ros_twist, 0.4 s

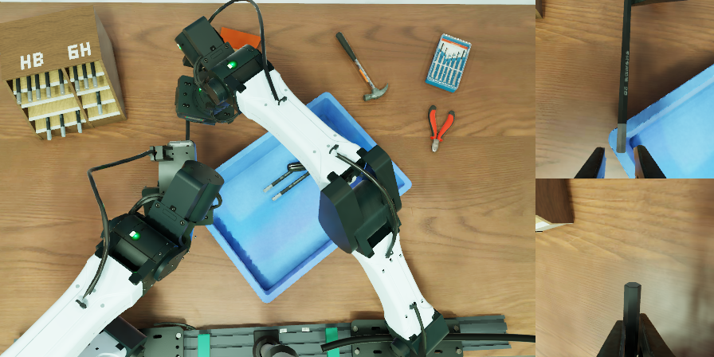R 416 137 122, 11 49 -87, 1 -87 -49, 7. L 262 137 160, 63 3 -78, 3 -100 -1, 17. Camera 30 30 885, 32 -4 -95, -3 -100 3

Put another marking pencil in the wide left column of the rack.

right_twist: {linear: {x: 0.000, y: 0.000, z: 0.000}, angular: {x: 0.00, y: 0.00, z: 0.00}}
right_gripper: {position: 0.000}
left_twist: {linear: {x: 0.003, y: 0.005, z: -0.033}, angular: {x: 0.01, y: 0.02, z: -0.06}}
left_gripper: {position: 0.017}
